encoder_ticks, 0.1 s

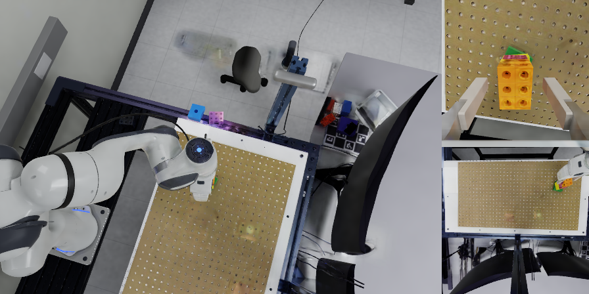R joints 22 8 14 -134 -3 141 72, 418 303 134, 0 0 -100, 19 -98 0, 79. Camera 530 105 1236, -8 28 -96, 96 26 0
2301,2144,2203,529,2012,3657,2872,79

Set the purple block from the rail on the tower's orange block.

2300,2078,2210,539,2041,3580,2860,79
